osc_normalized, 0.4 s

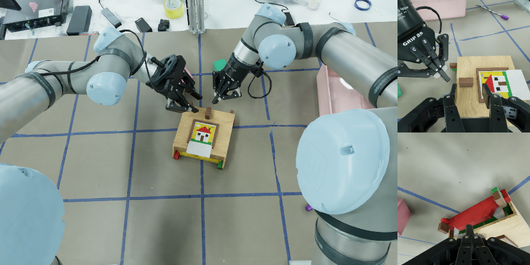R 618 -59 80, -33 47 -82, -82 -57 0, 0. L 577 6 136, -18 -68 -71, -96 27 -1, 45. Camera 177 -20 801, 41 3 -91, -2 -100 -4

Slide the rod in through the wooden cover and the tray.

[0.000, 0.001, -0.002, 0.000, 0.000, 0.000, 1.00, -0.018, 0.023, 0.050, 0.000, 0.000, 0.000, -0.01]
